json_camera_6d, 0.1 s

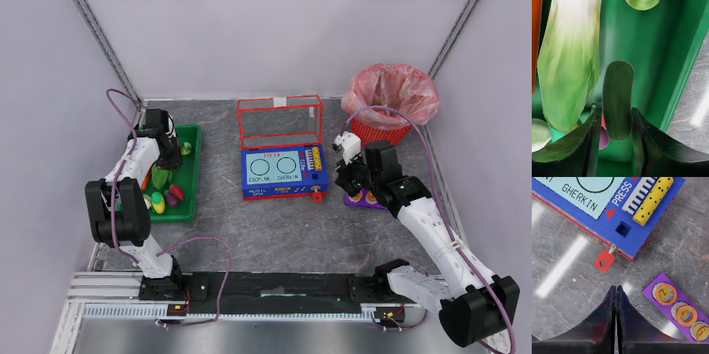R 204 8 864, -46 -20 86, 78 -55 30, 0. L -302 -40 1012, -8 8 99, 98 -19 9, 28. Camera 949, -3 -49 -87
{"right": {"position": [0.204, 0.008, 0.864], "rotation": [-0.414, -0.814, -0.407, 0.784, -0.546, 0.296], "gripper": 0.000}, "left": {"position": [-0.302, -0.040, 1.012], "rotation": [-0.198, -0.978, 0.064, 0.977, -0.192, 0.092], "gripper": 0.028}}

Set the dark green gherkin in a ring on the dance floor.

{"right": {"position": [0.204, 0.008, 0.864], "rotation": [-0.414, -0.814, -0.407, 0.784, -0.546, 0.296], "gripper": 0.000}, "left": {"position": [-0.271, -0.056, 0.983], "rotation": [-0.154, -0.988, 0.025, 0.987, -0.153, 0.050], "gripper": 0.009}}
